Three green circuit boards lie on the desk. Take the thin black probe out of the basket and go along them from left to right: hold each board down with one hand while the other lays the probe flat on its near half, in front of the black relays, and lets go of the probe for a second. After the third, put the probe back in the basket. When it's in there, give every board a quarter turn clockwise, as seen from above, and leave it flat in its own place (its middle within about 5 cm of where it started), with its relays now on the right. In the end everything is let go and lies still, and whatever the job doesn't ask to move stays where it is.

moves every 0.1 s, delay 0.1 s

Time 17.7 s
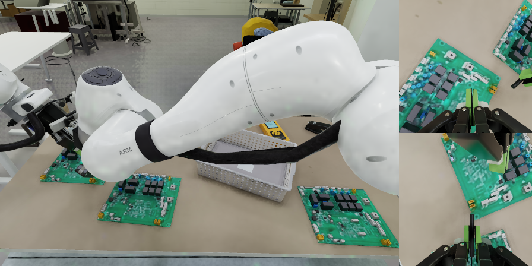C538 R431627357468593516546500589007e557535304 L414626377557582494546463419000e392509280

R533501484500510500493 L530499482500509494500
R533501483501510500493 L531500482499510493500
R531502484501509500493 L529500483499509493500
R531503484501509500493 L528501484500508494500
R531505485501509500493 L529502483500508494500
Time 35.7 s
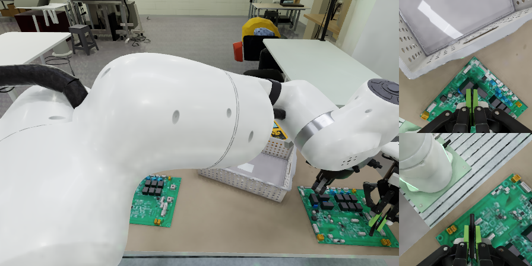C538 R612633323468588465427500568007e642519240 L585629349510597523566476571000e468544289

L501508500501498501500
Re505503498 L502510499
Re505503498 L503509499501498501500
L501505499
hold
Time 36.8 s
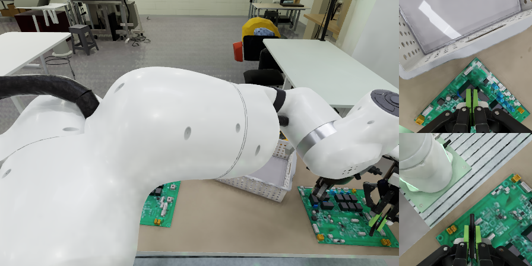C538 R612633323468588465427500568007e642520240 L585632349509597525564476573000e470546288

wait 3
R500505501 L500504501
R500510501 L500506502
R499511500 L501506502
R498508500 L501504501
R499506501 L501504500
R500507501 L500504500
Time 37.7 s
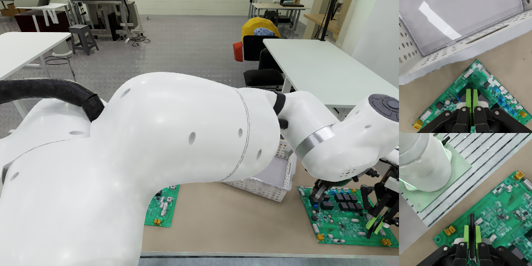C538 R612637323468588465427500568007e642518242 L585634349508597525564476573000e470547289

R500507500 L501505500
R499505500 L500504500
R499504500 L500505500
R500503500 L500505500
R500503500501499500515 L500504500
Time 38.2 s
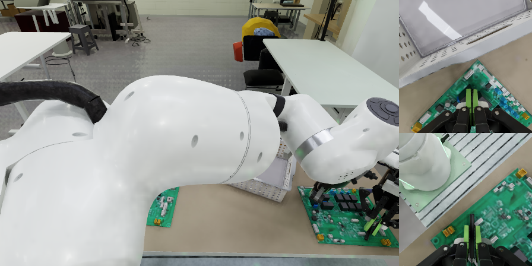C538 R612639323468588465427501568007e642518244 L585636349508597525564476573000e470547289

R500502500501499501514 L500504500
R499501500500500501515 L500504500
R499500500500501500507 L500504500
L500504500
L500504500
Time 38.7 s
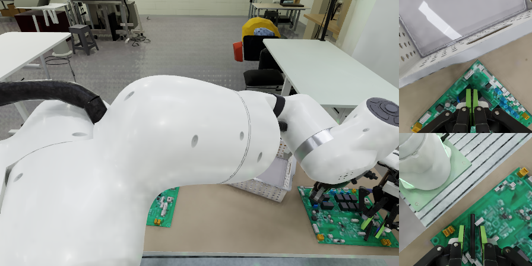C538 R612640323468588466426500568022e642518244 L585636349508597525564476573000e470547289

L500504500
L500504500
L500504500
L500504500
L500504500
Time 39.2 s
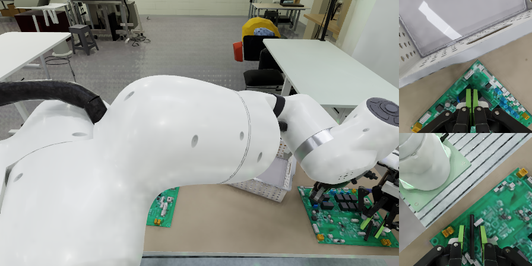C538 R611640323468588466427500568022e642518244 L585636349508597525564476573000e470547289

L500504500
L500504500
L500504500
L500504500
L500504500
L500504500
R500500500500500500478 L500504500
R500501500500500500478 L500504500
R500501500500500500480 L500504500
R500500500500500500489 L500504500
R500500500500500500493 L500504500
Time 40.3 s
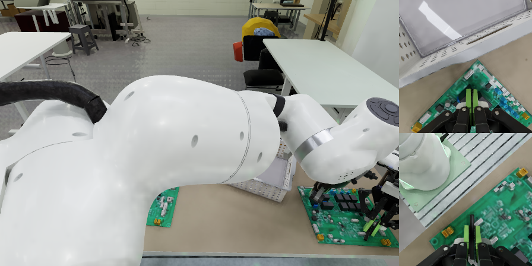C538 R611640323468588466427500568007e642518243 L585636349508597525564476573000e470547289

R500500500500500500493 L500504500
R500495500500500500493 L500497500
R500491500 L500491500
R501481500 L500481500
R501476499 L499474500
R497466506 L490468500498498500500
R493460512499502500493 L482464500497496499500
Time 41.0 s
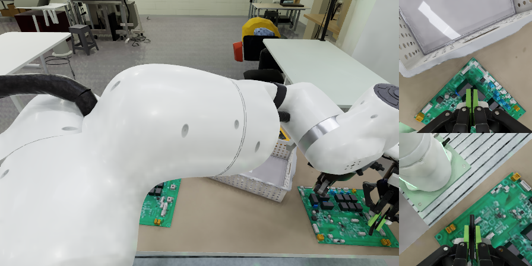C538 R611631324468589467427499568007e643520240 L585626349509597524563476573000e468543288

R487464520499503500493 L475471501497496499500
R484473522499503500493 L474481500498497500500
R483480523500503500493 L476490499498497500500
R481483525 L477491500498497499540
R478485526500503500493 L473492501498497499540
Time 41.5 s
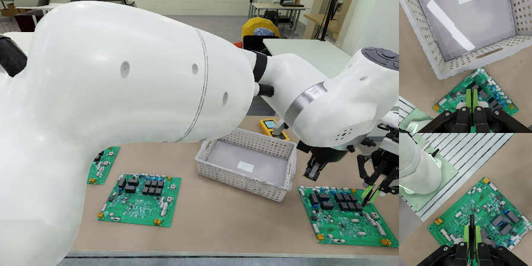C538 R603616337466589468431500572007e642518246 L571615350507598521558479579007e458532287

R478490525499503500493 L473496501498497499540
R477492525499503500493 L475498500498496499540
R476493524500503501493 L475497499498496500538
R475494523500502500493 L474497500499497500529
R474495522500503500493 L474498500499497499520
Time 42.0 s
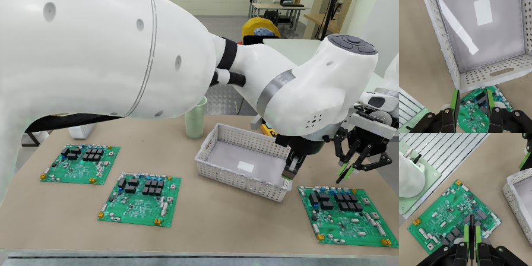C538 R592612348465589470434500575007e638513257 L559613351506598518553481583048e449524286

R472496523500503500493 L473500501498497499511
R472498523500503500493 L473500501498497499500
R472499522499503500493 L474500501498497499500
R471500521499503501493 L474501499499497499500
R472500520500503501493 L474501499499496500500
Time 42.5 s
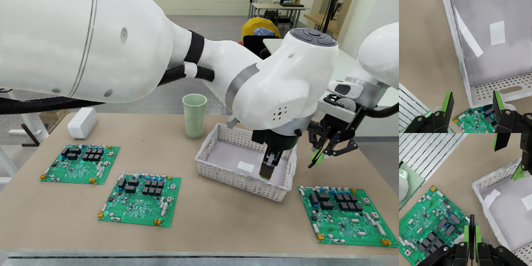C538 R576611360463589472439500579007e629509270 L544613352506599516547484587060e439518284

R472502519500503500493 L474501500499496500500
R470502519500503500493 L474501501498497500500
R468505519500503500493 L473502501498497500500
R468506518500503501493 L474502501498496499500
R469507516500503501493 L474503499499496499500
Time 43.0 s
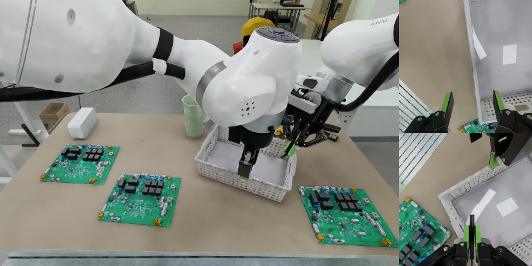C538 R562613369462589474443500583007e618508279 L532613353504599513542486590060e431514283

R469507515500503501493 L473503499499497499500
R468511514500503500493 L473503500499497500500
R468513513 L473503501499496500500
R470517511499502500493 L474504501499496500500
R471520509499503501493 L473504500499496500500
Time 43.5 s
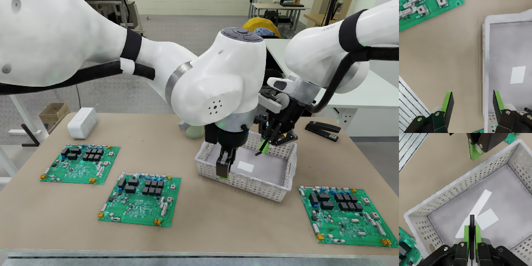C538 R546619375461589475448501585007e604509287 L519615353504599510535489593060e423511281

R477526506 L472504501499496500500
R482531504501502501493 L472504501498497500500
R485532504500503501493 L473504501499497500500
R491526502 L472505501499496500500
R496520501 L470505500499496500500
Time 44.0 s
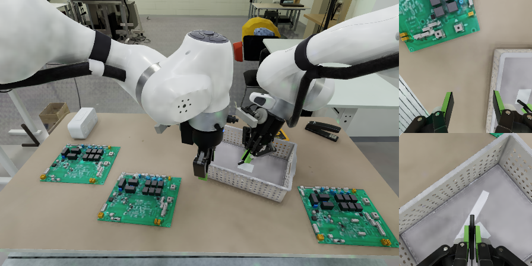C538 R538634377459588477451501587007e591512293 L503617354502600507527493596060e413509279

R499513501 L467506500498496500500
R500511501 L467507501498496499500
R499509500 L468508501499496500500
R499507500 L469508501499496500500
R499504500500499500517 L469508500499496500500
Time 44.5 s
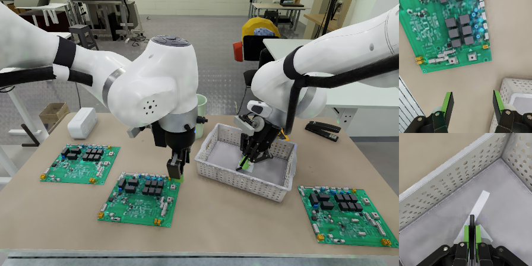C538 R538638377459588477451500587007e587514295 L488621355501600504520496598060e406508277

R499503501500499500517 L468508501499496500500
R499502501500500500516 L468510501499497500500
R500501500500500501509 L470511501499497500500
R500493500 L471513501499497500500
R499486500 L472514500500497500500
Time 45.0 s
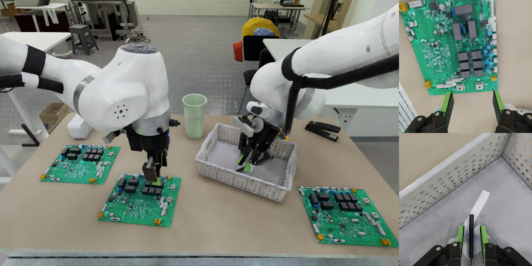C538 R538638377459588477451500587024e587514295 L472626356501600501513499599060e400508275

R499486499 L483509500
R501485499 L492507500500499500500
R502486499 L496507500
R500482499 L495509500
R500485499 L496508500
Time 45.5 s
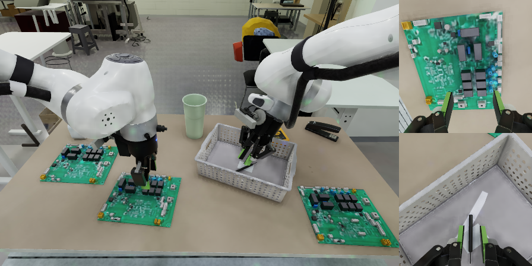C538 R538630377458588477451499587024e592512293 L466631357500600500511500599060e398508275

R500490499 L497505499500499500500
R500492500 L497505500
R501492499 L498504500
R501493499 L498505500
R500493499 L498504500
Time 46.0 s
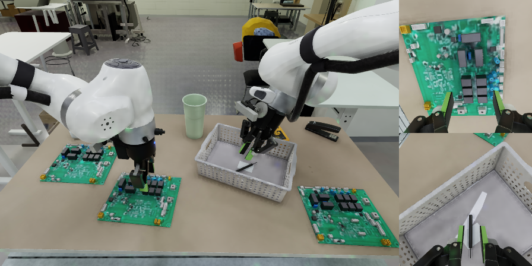C538 R538625377459588477451500587024e595511291 L464633356500600500510500600060e399508275

R500493499 L498504500
R500495500 L499503500
L499502499
hold
hold
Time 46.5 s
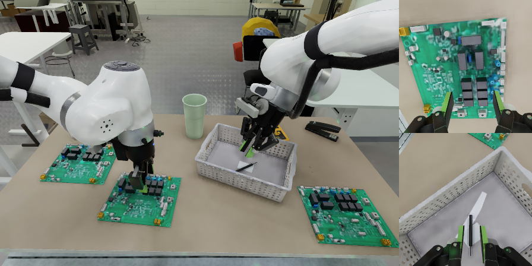C538 R538623377459588477451500587024e596510290 L464634357500600500510500600060e401508276

hold
R500499500 L501508501
R501498500500500499500 L501516503
R501493500500501498500 L501519502
R501490499 L501514501
R502485498500502498500 L501506500
R505483497500502497500 L501503500
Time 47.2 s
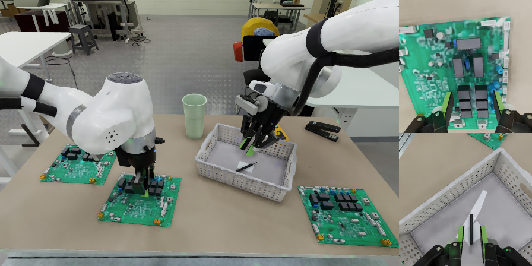C538 R538620377461589478453501588024e599509289 L464640357500600500510500600060e404508278

R508481495500502496500 L500503500500499500460
R512480493500503495500 L500502500500499500460
R516484492501503495500 L500501500500500500460
R517487490501503496500 L501501500500500500460
R518492490500503496500 L500501500500500500460
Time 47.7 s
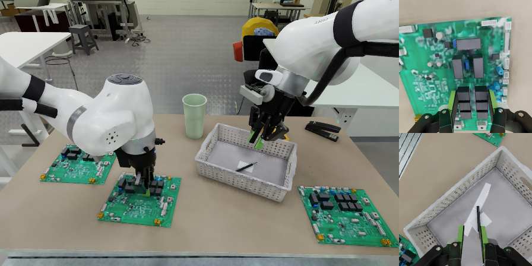C538 R545611374467592480457505590024e608508284 L464641357500600500509500600046e404508279

R519494491501503495500 L500501500500500500460
R519496490501503495536 L501498499500505500490
R521497489501504495536 L503495499500509500490
R524499489501504495534 L504495498500514500490
R523500488501504494525 L505495497499518500490
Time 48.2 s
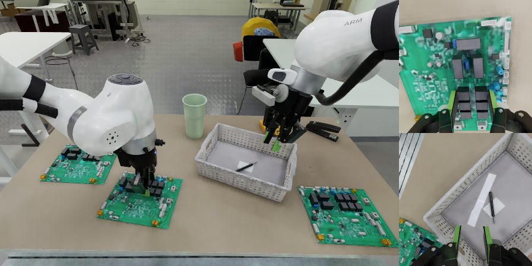C538 R556609370474595482464508593042e618508277 L465640357500600500522500598046e404508279

R522501487501504494517 L504497496499519500490
R523502488502504494509 L504497496500518500490
R524503489502504494500 L504498496500518500490
R524503488502505494500 L504498496500519500490
R523504489502505494500 L503497496500519500490
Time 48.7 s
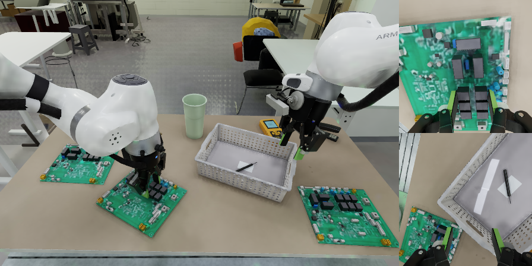C538 R568611364484598486473510596060e626508270 L467640355500600500555500584046e404508278

R523505488502504494500 L503497496500518500490
R523505488502504494500 L504497495500518499490
R523506489502505494500 L504497495500519499490
R523506489502505494500 L504497494500519500490
R522507489502504494500 L504498494500518500490
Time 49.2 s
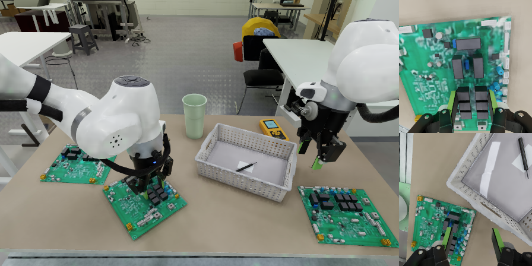C538 R580614358494599489482510598060e631510262 L469640352500600500580500560046e403508278

R522507489503504494500 L502498495500518500490
R522508489503504494500 L499497495500519500490
R522509489503504494500 L498497495500519500490
R522509489503504495500 L499497494500518499490
R521509490503504495500 L499498494500518499490
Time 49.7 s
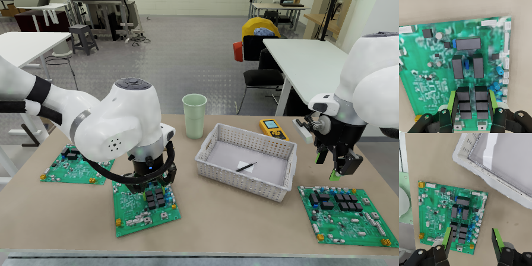C538 R591618353504600493490508599060e633512254 L469640350500600500596500528046e402508277

R522510490503505495500 L499497495500519500490
R520511491503504495500 L499497495500519500490
R519512491503503495500 L499497495500519500490
R517511491503503496500 L498500496500515500490
R516511492503503496500 L497502496500511500490
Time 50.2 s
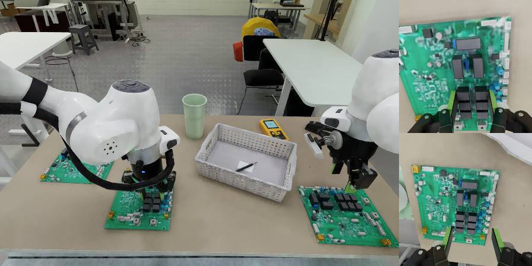C538 R602625347513599496499504600060e633513247 L469640347500600499600500493046e400508277

R514511494502503497500 L499502499501506500490
R512512495502503497500
R509511497502502497500 L500501499500500500514
R507511497502501497500 L500501499500500500514
R505510498 L500501499500500500514
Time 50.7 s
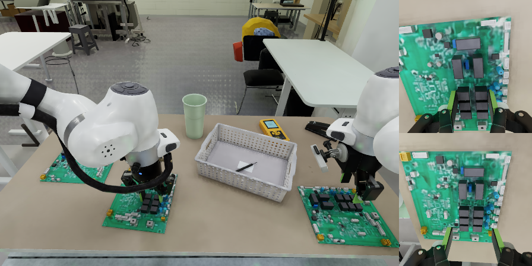C538 R607630345517598498503502600060e632514245 L468641347500600500600500490051e399508277

R504510499501501499500 L500500500500500500508
R502508500501502499500 L500487500
R501507501 L500475500
R501503501 L499479499
L498483499
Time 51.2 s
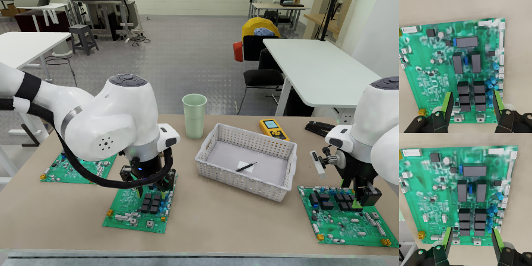C538 R608634345518598498505501600060e631513246 L469634347500600500600500490060e396508275

R501500500 L499487500
R500501500 L499481500
L497483500
L498489499
L499491500
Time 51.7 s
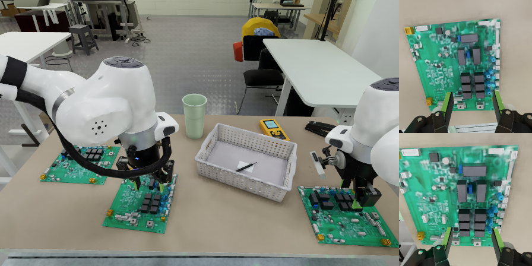C538 R608634345518598498505501600060e630513246 L469627347500600500600500490060e391509272

L499491500
L498491500
L498491499
L498492499
Re506502501 L498494500
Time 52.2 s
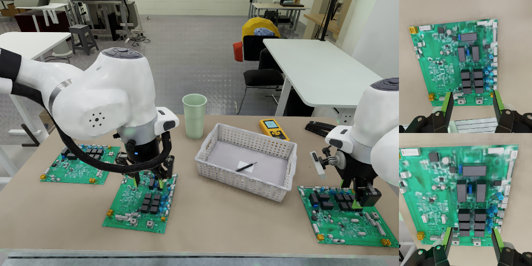C538 R608634345518598499505501600060e630513246 L469623347500600499600500490060e390509271

Re506502501 L499497500
hold
hold
hold
hold
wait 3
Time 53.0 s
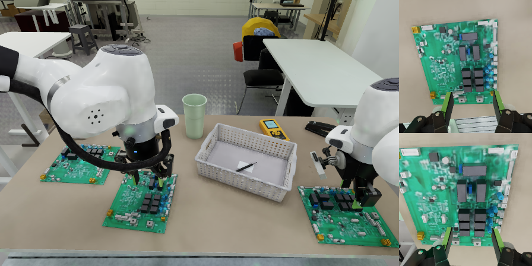C538 R608634345518598499505501600060e631513247 L469623347500600500600500490060e389509270

R499508500501500499500 L499500500
R499515501 L498500501
R498518501 L497501502500498500500
R500513502 L496501503
R500507501 L494501504500497500500
R500505500 L493501505500496500500
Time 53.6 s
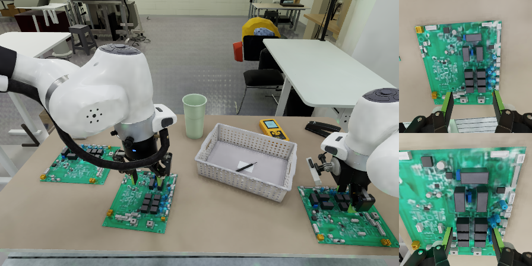C538 R608640345519598499505500600060e629511251 L467623348500600500600500493059e389509270

R500503500500500500460 L491501506500495500500
R500502501500500500460 L491501506500495501500
R500501501500500500460 L489501507500494501500
R500501501500500500460 L488501508500493501500
R500501500500500500460 L486502511501492501500
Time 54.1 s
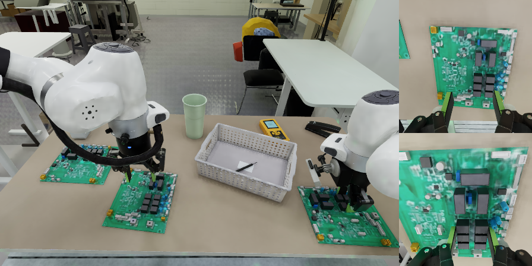C538 R608640345519598499505500600048e629511252 L461623352498600500600502506059e389509269

R500501500500500500460 L485502511501491501500
R501498500500505500460e505501500 L483502512500489501500
R503495499500509500490e506502498 L482502513500488501500
R504495497500514500490 L481502514501487502500
R504496496500517500490 L482502514501487502500
